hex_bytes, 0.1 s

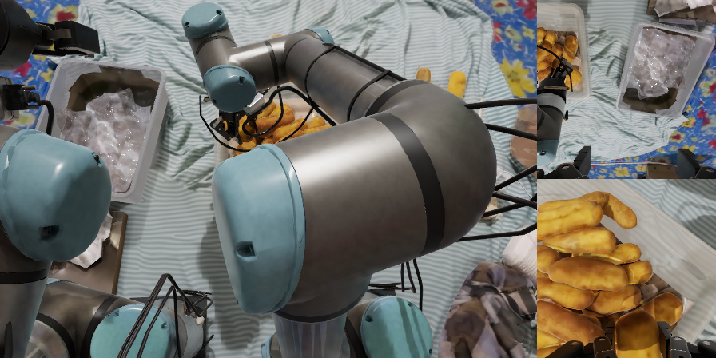R -36 804 407, 20 96 -20, -71 0 -71, 45. L -272 418 330, -3 86 50, -100 0 -6, 88. Camera 908, 2 94 34, 100 -2 0

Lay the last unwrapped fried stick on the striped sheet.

8D97648377CB7F89717C0800800800800800800000
